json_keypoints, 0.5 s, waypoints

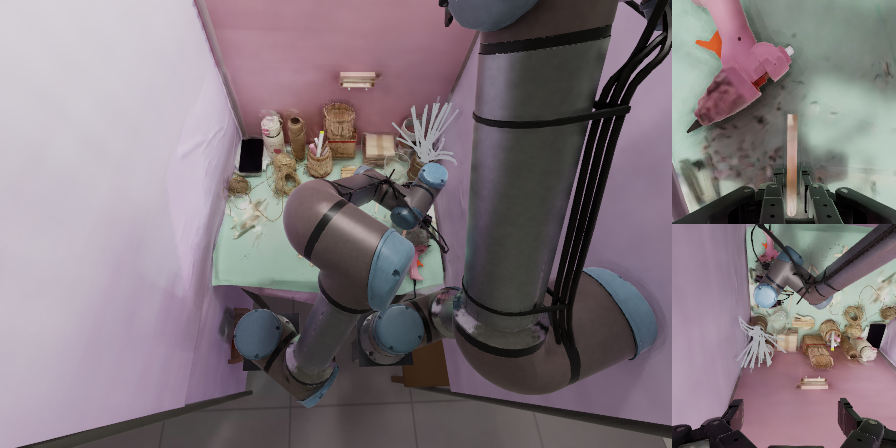R 384 -233 724, 48 0 -88, 1 100 1, 88. L 380 -294 16, 1 0 -100, 38 93 0, 18. Camera -91 3 999, 44 -4 -90, -3 -100 2
{"right": {"points": [326.7, -233.2, 829.3, 383.7, -286.8, 723.6, 385.3, -179.3, 724.6]}, "left": {"points": [379.0, -294.1, 136.2, 386.9, -276.8, 16.2, 372.5, -312.0, 16.2]}}

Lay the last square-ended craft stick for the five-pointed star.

{"left": {"points": [377.9, -294.5, 139.7, 383.7, -281.4, 19.7, 372.9, -307.7, 19.7]}}
